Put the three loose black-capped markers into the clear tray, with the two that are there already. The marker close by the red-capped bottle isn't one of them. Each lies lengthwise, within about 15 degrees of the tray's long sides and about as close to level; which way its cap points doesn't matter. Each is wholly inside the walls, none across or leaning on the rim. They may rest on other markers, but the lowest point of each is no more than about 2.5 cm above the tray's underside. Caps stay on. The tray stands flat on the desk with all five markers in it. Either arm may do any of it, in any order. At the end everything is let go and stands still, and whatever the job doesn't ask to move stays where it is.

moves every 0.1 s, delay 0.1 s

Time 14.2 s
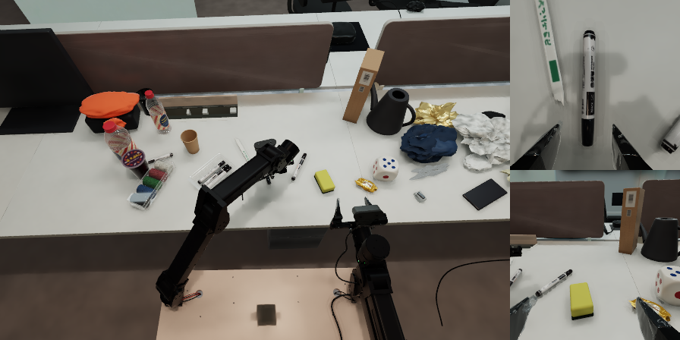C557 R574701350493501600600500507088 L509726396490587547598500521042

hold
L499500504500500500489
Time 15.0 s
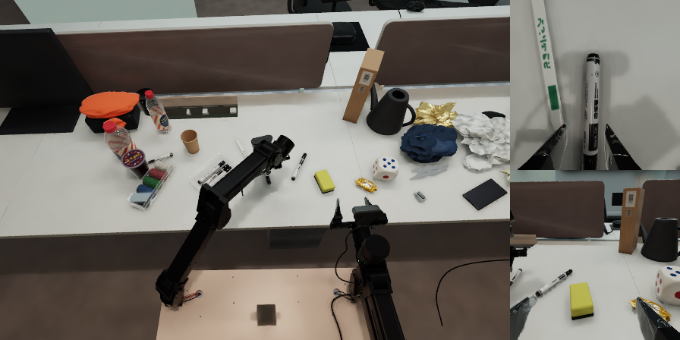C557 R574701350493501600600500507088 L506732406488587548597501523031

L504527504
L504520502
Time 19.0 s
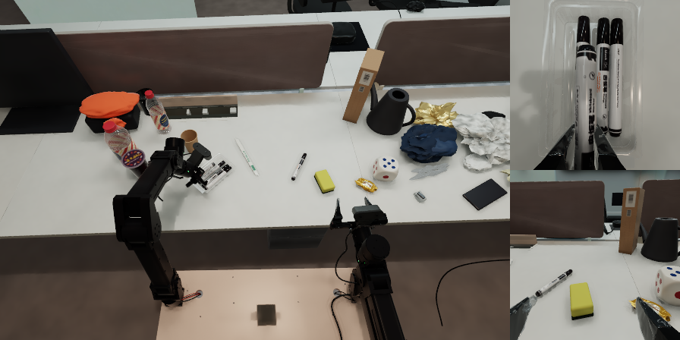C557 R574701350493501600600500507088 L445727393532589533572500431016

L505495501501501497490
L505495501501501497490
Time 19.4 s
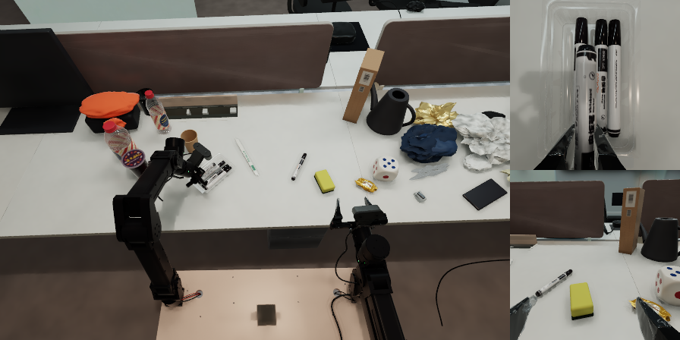C557 R574701350493501600600500507088 L445726393533588533571499430016

L502497501
L501498501
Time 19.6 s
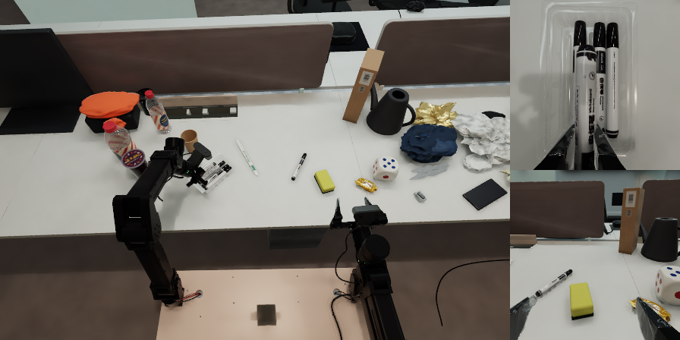C557 R574701350493501600600500507088 L446726393534588533571499430016

hold
hold
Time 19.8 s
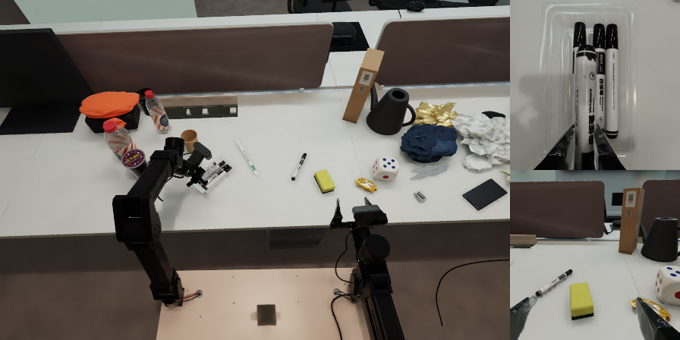C557 R574701350493501600600500507088 L446725394535588534571499429016

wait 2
L504500504
L507500507
L514502514
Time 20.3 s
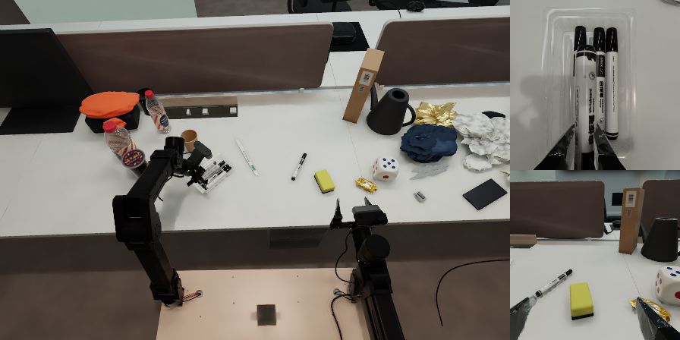C557 R574701350493501600600500507088 L447724395535587535570500429016

L519506519
L518515519
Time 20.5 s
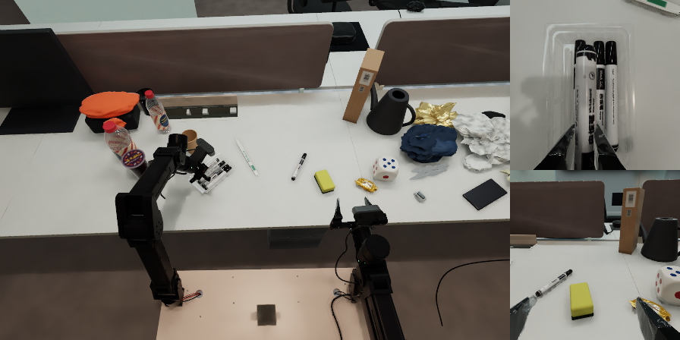C557 R574701350493501600600500507088 L450724398536587535570499429016

L514523516
L505527510
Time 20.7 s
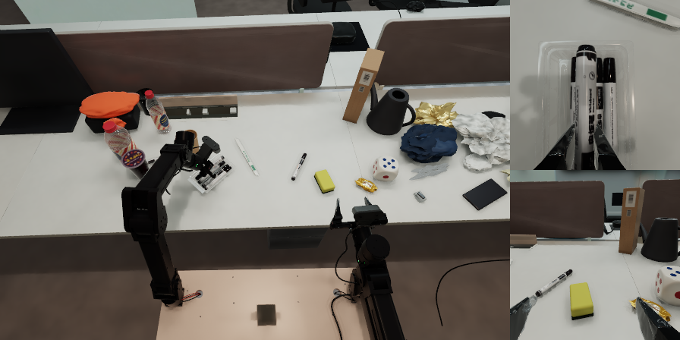C557 R574701350493501600600500507088 L455728402536587534570499428016

L500526505
L497520501
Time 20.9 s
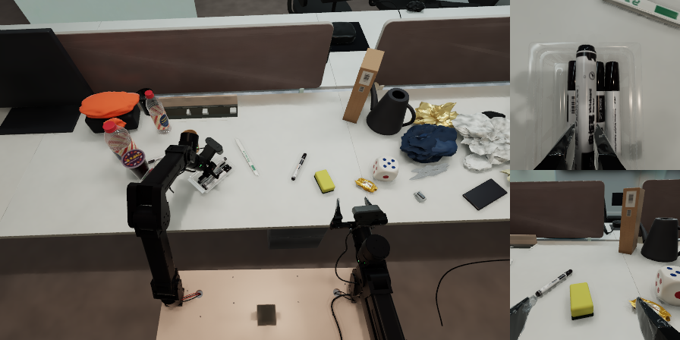C557 R574701350493501600600500507088 L455731403536587534570499429016

L497517500
L497510500
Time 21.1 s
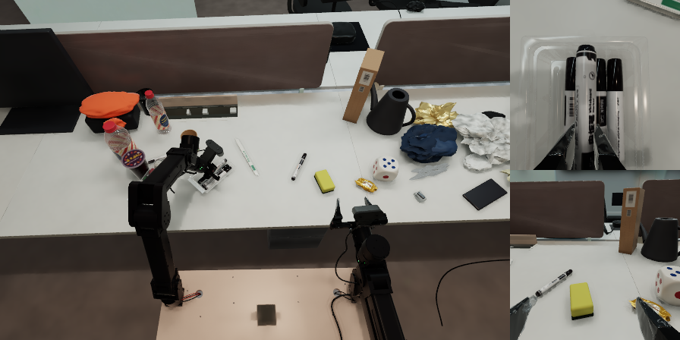C557 R574701350493501600600500507088 L455734403536587534570499429016

L497507500
L497506500
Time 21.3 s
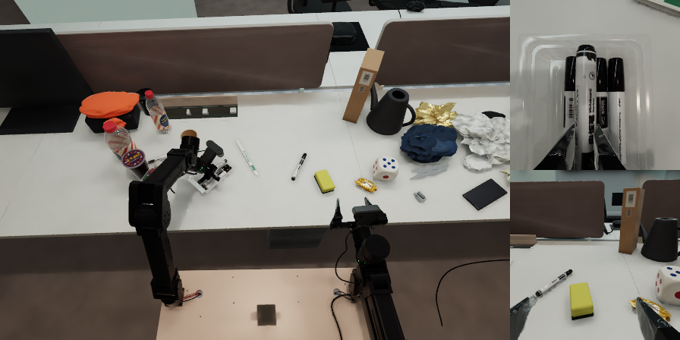C557 R574701350493501600600500507088 L455735403536587534570499429016

L497506499
L497506499
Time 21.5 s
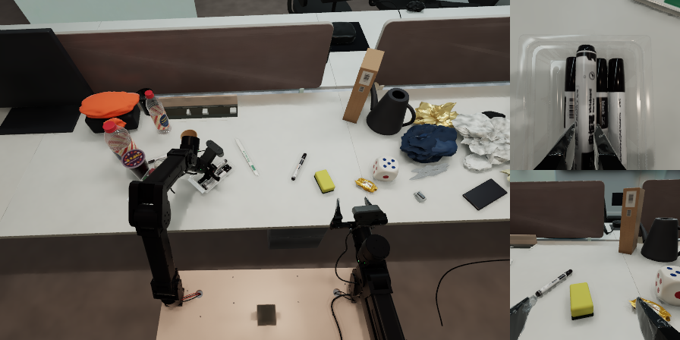C557 R574701350493501600600500507088 L455735403536587534570499429016

L497505499
L498503500
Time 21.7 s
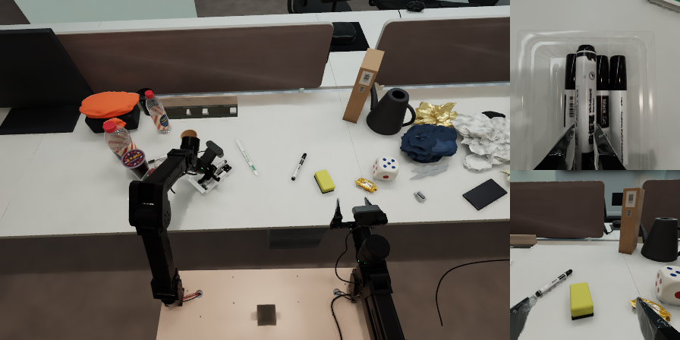C557 R574701350493501600600500507088 L455736403535587534571499429016

hold
hold
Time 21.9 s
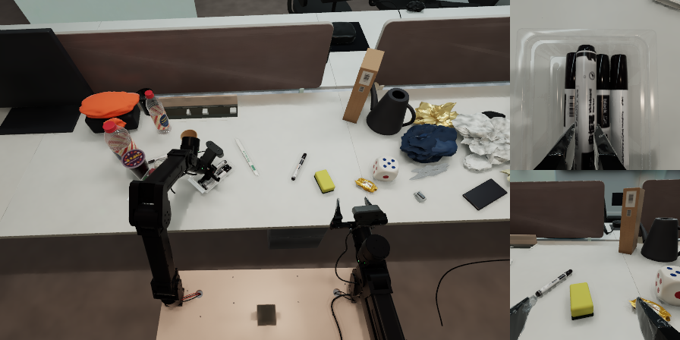C557 R574701350493501600600500507088 L455736403535587534571499429016

hold
L499501500500500500514
L499501500500500500507
hold
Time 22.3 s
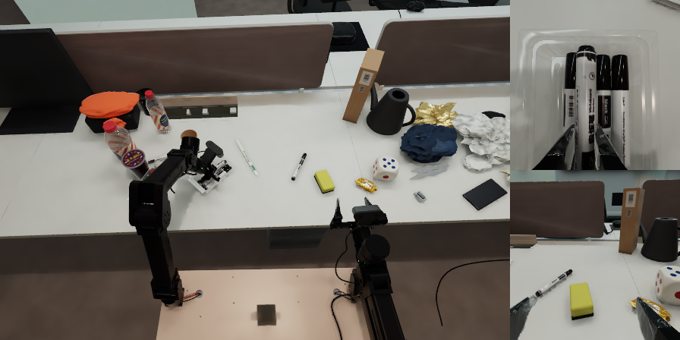C557 R574701350493501600600500507088 L455736403535587534571499429021

hold
hold
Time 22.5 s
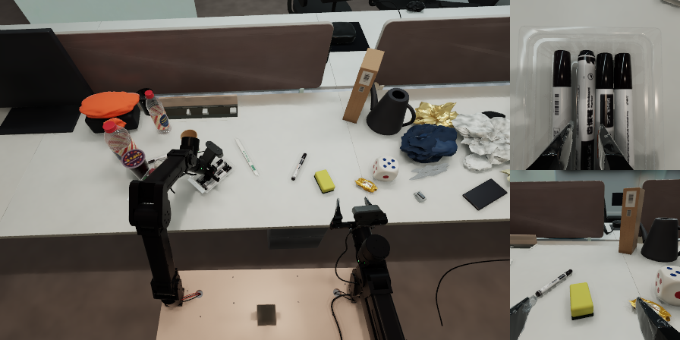C557 R574701350493501600600500507088 L454736403535587534571499430023

hold
hold
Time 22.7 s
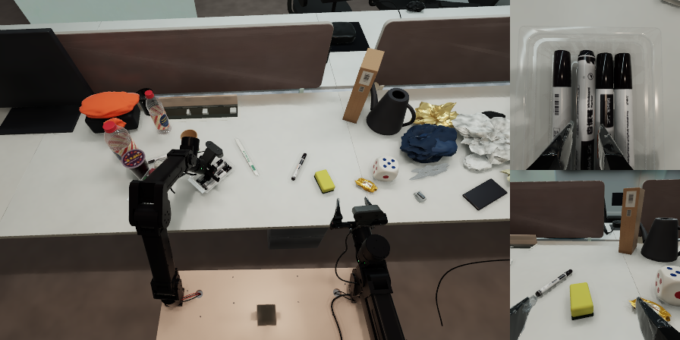C557 R574701350493501600600500507088 L454736403535587534571499430023

L502491499
L502483499
L516469497500500500520
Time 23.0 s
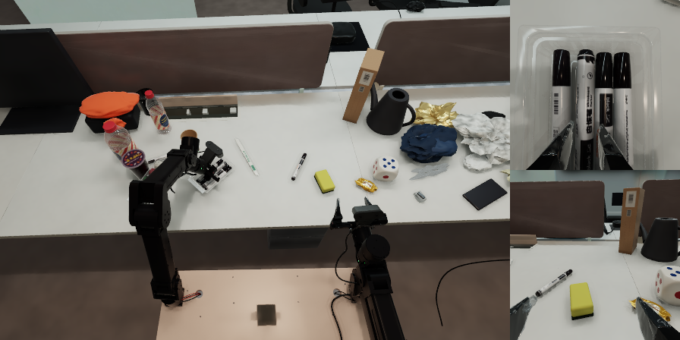C557 R574701350493501600600500507088 L454736403535588534571499429023

L528457497501499500520
L549463495502497498511
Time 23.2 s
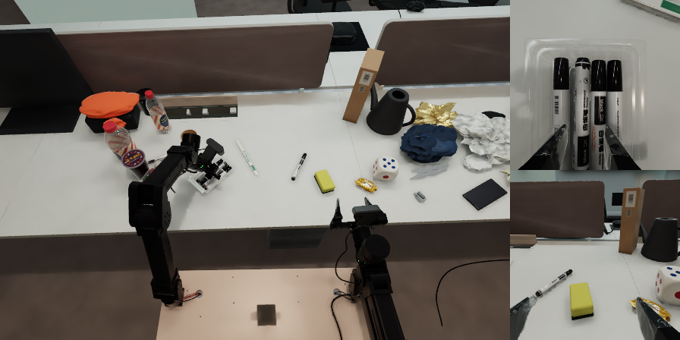C557 R574701350493501600600500507088 L460728403534588534571500429041

L559475493503494497500
L565486493504491496500
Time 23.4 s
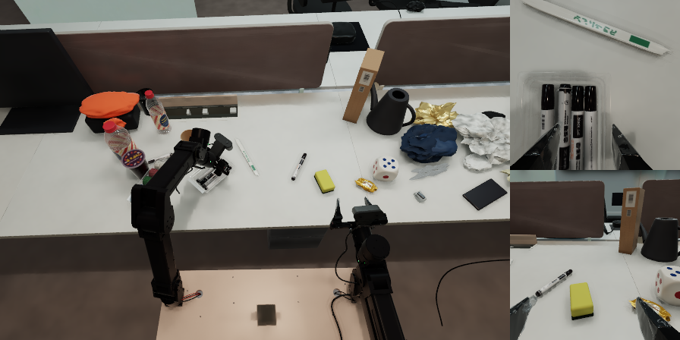C557 R574701350493501600600500507088 L468724402535587535572500430042

L566488497506489495500
L566490500506487495500
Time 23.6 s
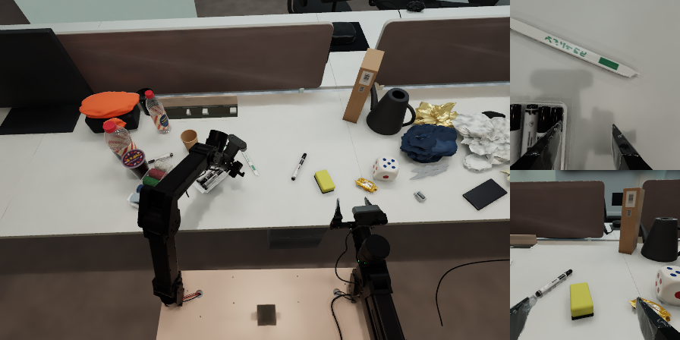C557 R574701350493501600600500507088 L481723399534586538574500433042

L566495501506487495500
L566499500506488495500
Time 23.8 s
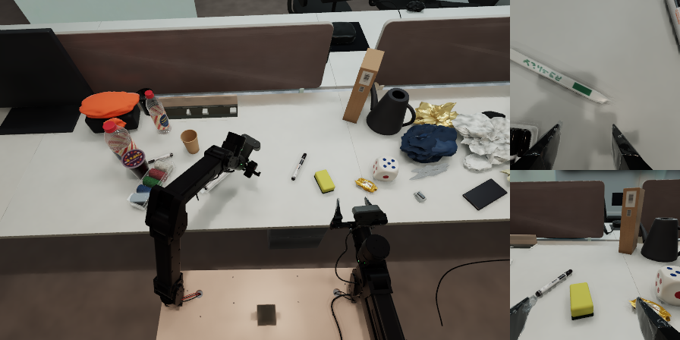C557 R574701350493501600600500507088 L498722398534583544579500439042

L565499500506488495500
L564499500506488494500
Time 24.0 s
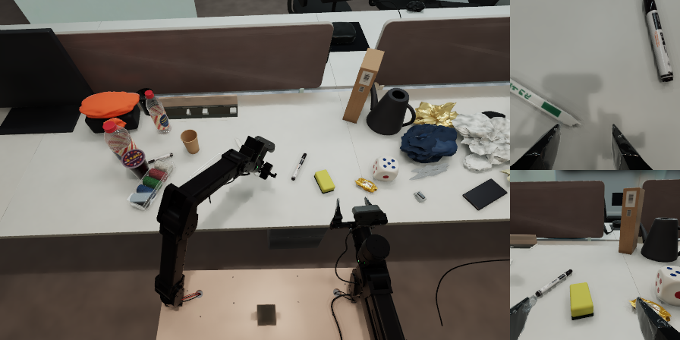C557 R574701350493501600600500507088 L507723398533582547582501442042

L563500499506488495500
L553501500504491496500
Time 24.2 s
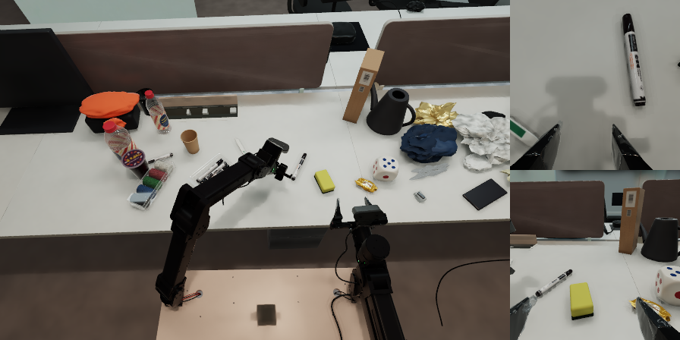C557 R574701350493501600600500507088 L520724397532579552585500447042

L543502500503493498500
L525502501501495499500
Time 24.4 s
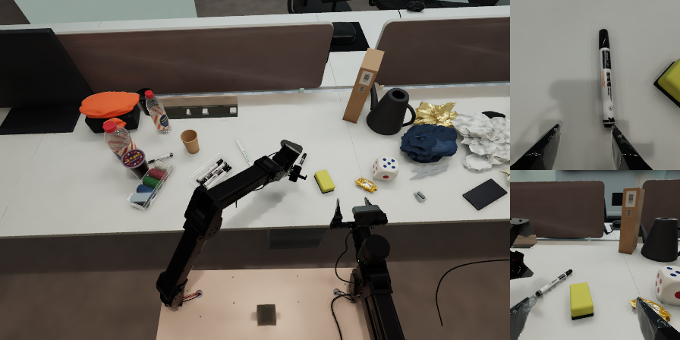C557 R574701350493501600600500507088 L534725396532577555587499451042

L513502502501496500500
L505499502
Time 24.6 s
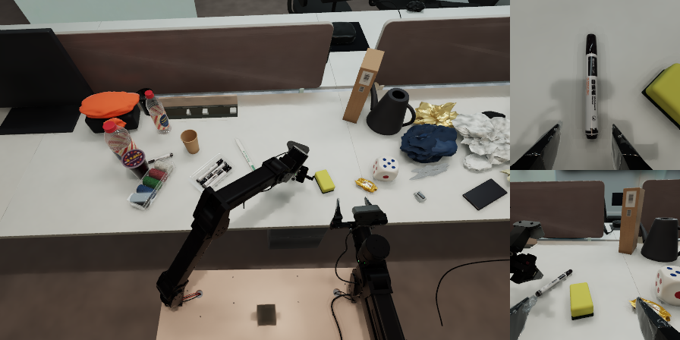C557 R574701350493501600600500507088 L536726396531577556588499452042

L502497503
L500496503
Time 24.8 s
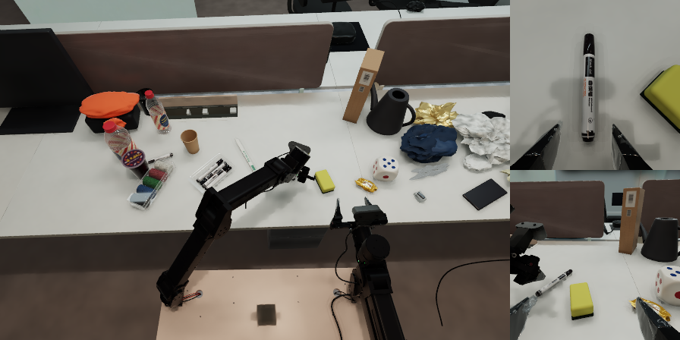C557 R574701350493501600600500507088 L537726396530577556588500453042

L499496503
L499496502
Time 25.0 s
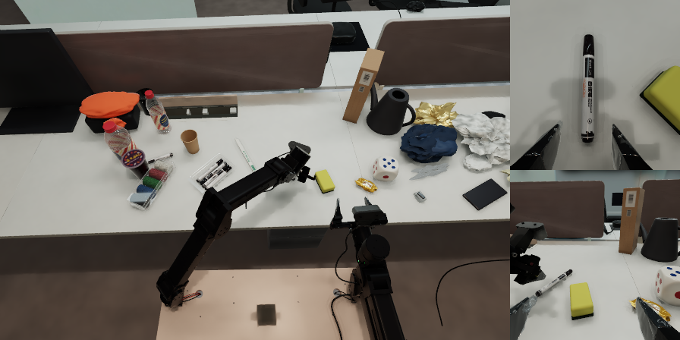C557 R574701350493501600600500507088 L537726396530577556588500453042

L499496502
L500497502
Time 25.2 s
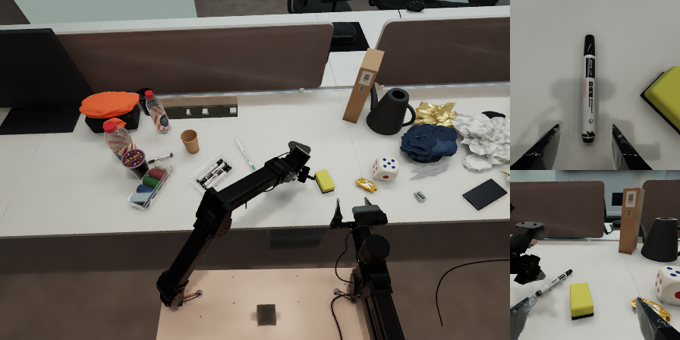C557 R574701350493501600600500507088 L537726397530577556588500453042

L500497501
hold
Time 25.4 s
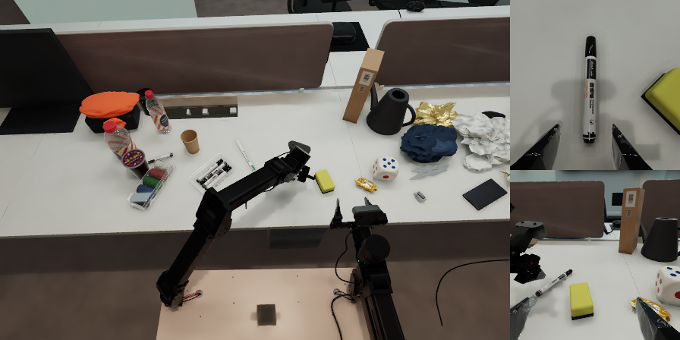C557 R574701350493501600600500507088 L537726397530577557589500454042

hold
hold
L503500504500500500489
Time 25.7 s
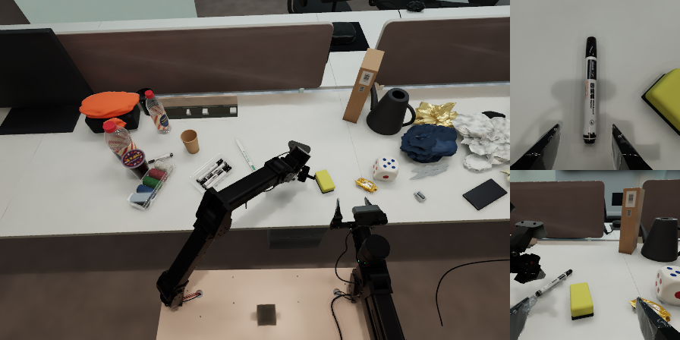C557 R574701350493501600600500507088 L537726397529577557589500454042

L505502508500500500489
L508509517500500500493
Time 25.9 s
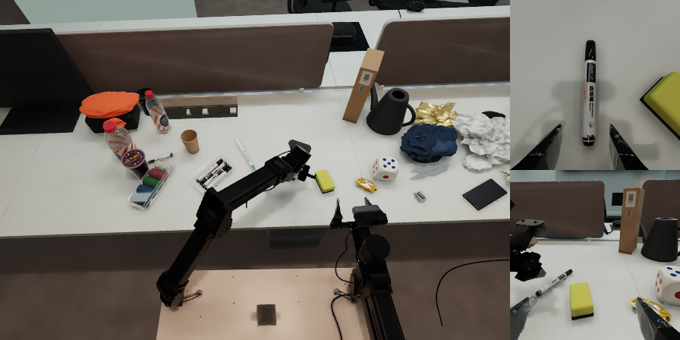C557 R574701350493501600600500507088 L538725398530576557589500454035

L510516523
L509525521
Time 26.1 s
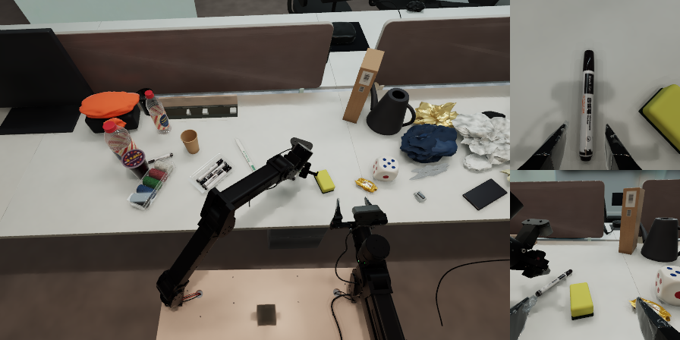C557 R574701350493501600600500507088 L541727404530575559589499455031

L507531515
L506530507
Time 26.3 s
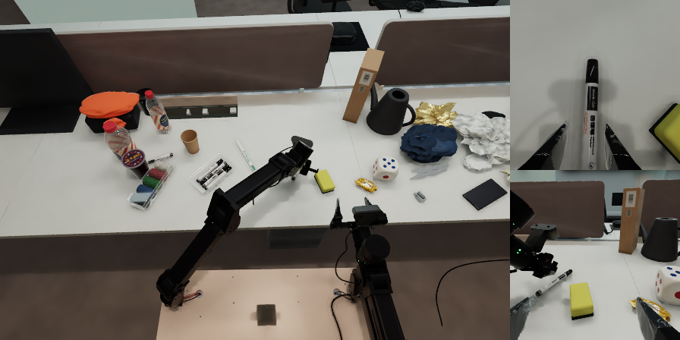C557 R574701350493501600600500507088 L542732407529576559590500456031

L504527502
L503516502
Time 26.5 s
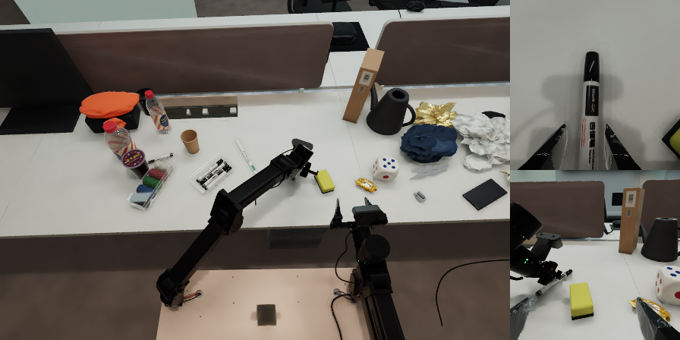C557 R574701350493501600600500507088 L542737407528577558589500455031

L503512501
L502508500
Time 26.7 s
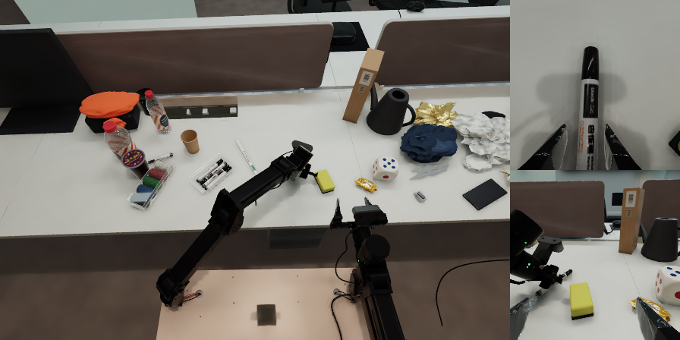C557 R574701350493501600600500507088 L542739408529576558589500455031

L501504500
L502502500
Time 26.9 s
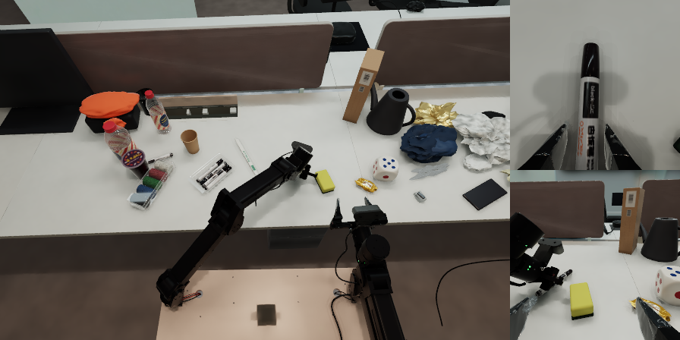C557 R574701350493501600600500507088 L542740408529576558589500455031

L501503500
L501502500
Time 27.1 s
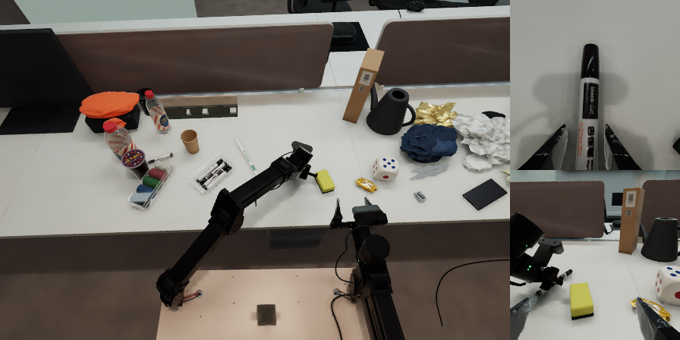C557 R574701350493501600600500507088 L542740408529576558589500455031

L501502500
L501502500
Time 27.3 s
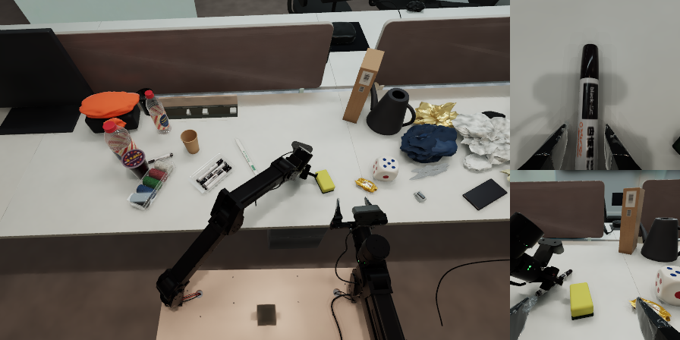C557 R574701350493501600600500507088 L542740408529576557589500455031

L501502500
hold
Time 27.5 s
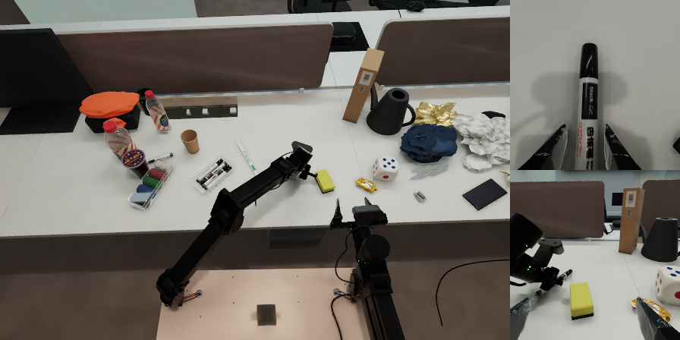C557 R574701350493501600600500507088 L542740408530577557589500454031

hold
hold
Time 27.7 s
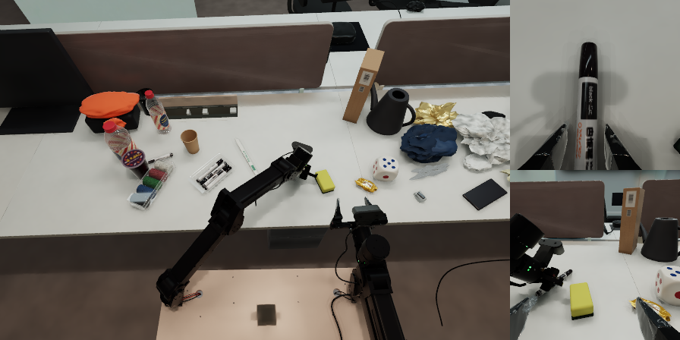C557 R574701350493501600600500507088 L542741408530577557589500454031

L500500500500500500470
L500500500500500500470
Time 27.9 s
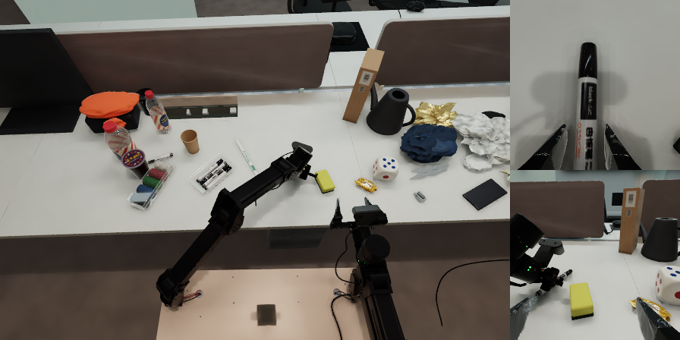C557 R574701350493501600600500507088 L543741408530577557589500454024

L500500500500500500483
L500500500500500500485
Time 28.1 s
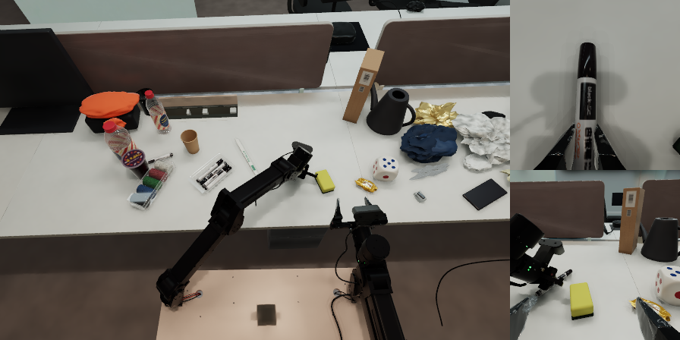C557 R574701350493501600600500507088 L543741408530577557589500454016

L500500500500500500485
L500500500500500500485
L498491500
L497482499
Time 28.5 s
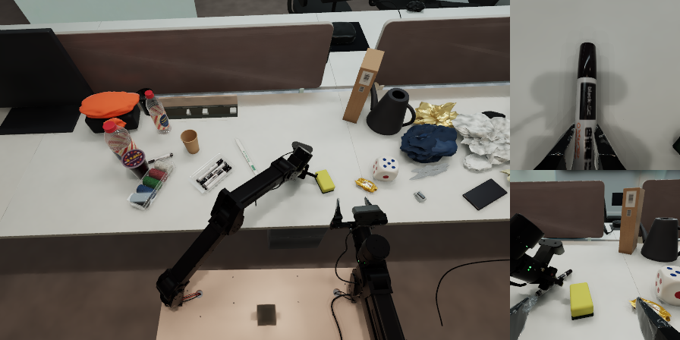C557 R574701350493501600600500507088 L543740408530577557589500454016

L482469496
L467457494
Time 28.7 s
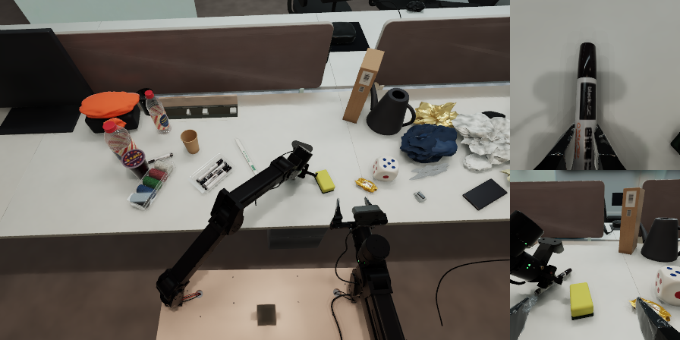C557 R574701350493501600600500507088 L541739407529578556589500454016

L450457494502503499490
L438466495503505498490
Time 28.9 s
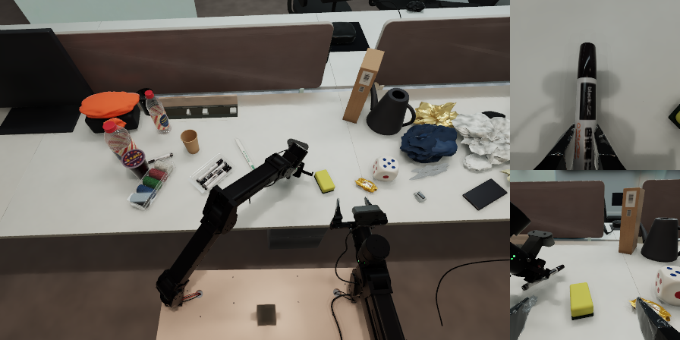C557 R574701350493501600600500507088 L531729404530578555588500453016

L433481493502507499490
L434487492502508499490
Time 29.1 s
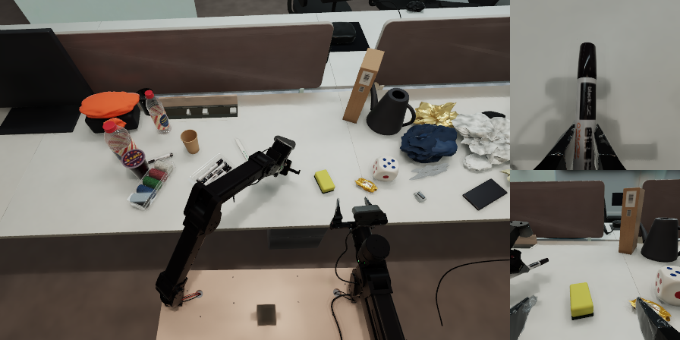C557 R574701350493501600600500507088 L516726403531578554587500450016

L436489490502509499490
L435491489503510499490
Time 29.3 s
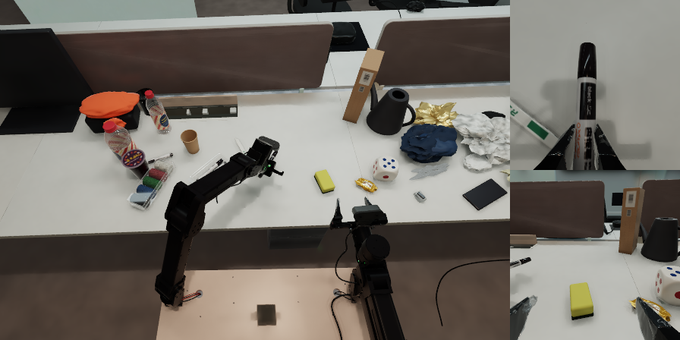C557 R574701350493501600600500507088 L503725401534578552584499446016

L434494490503510499490
L434496490502510499490
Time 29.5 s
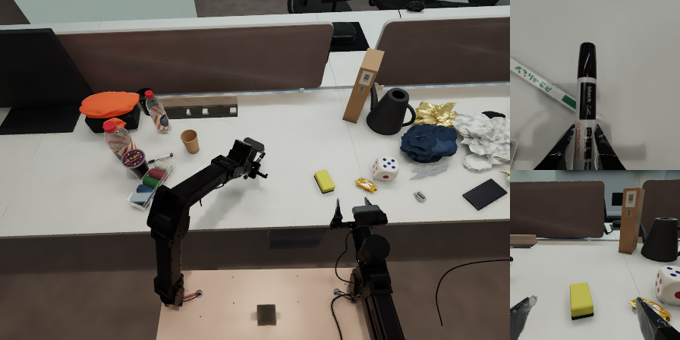C557 R574701350493501600600500507088 L493724399536578552582500443016

L435497489502510499490
L435498487502510500490
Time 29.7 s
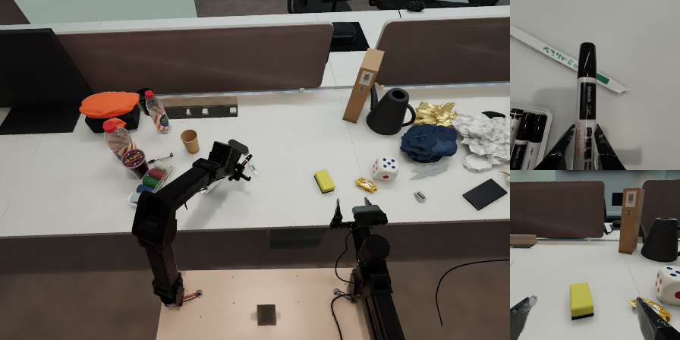C557 R574701350493501600600500507088 L476724397539577550579499439016

L436500487502510500490
L437502486501510500490
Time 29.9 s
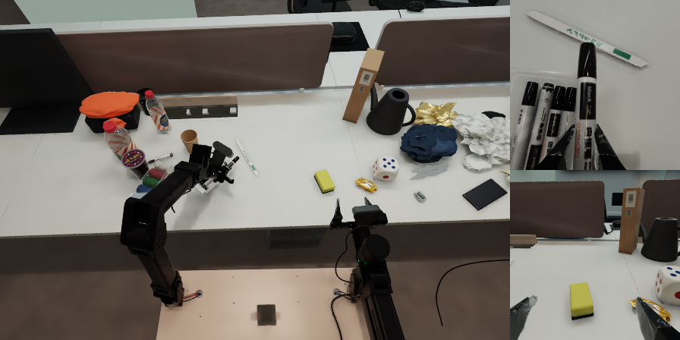C557 R574701350493501600600500507088 L466723395541577549577500436016

L446504486500508500490
L456505487499507500490
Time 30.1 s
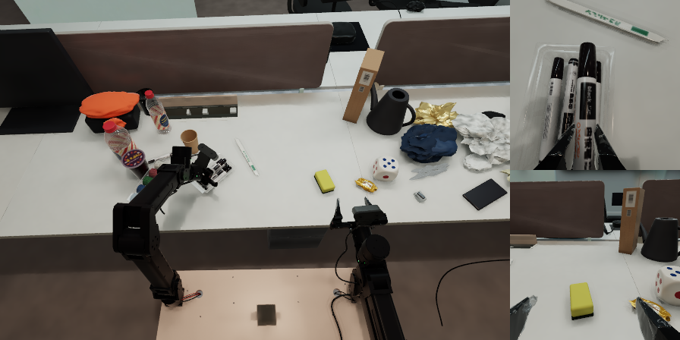C557 R574701350493501600600500507088 L450724393543577548574500433016

L474505490499506499490
L484505492499504499490
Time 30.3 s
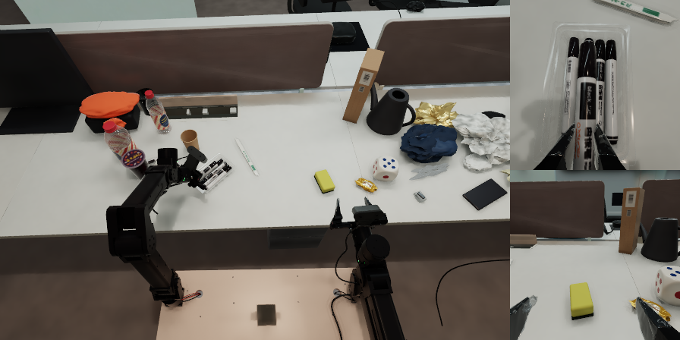C557 R574701350493501600600500507088 L444725392543577547573501432016

L496503494500503498490
L501503495
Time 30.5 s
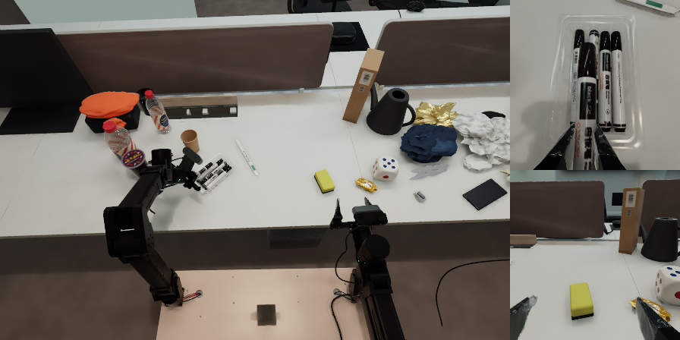C557 R574701350493501600600500507088 L441725391544577547572501431016

L504501496
L504499498
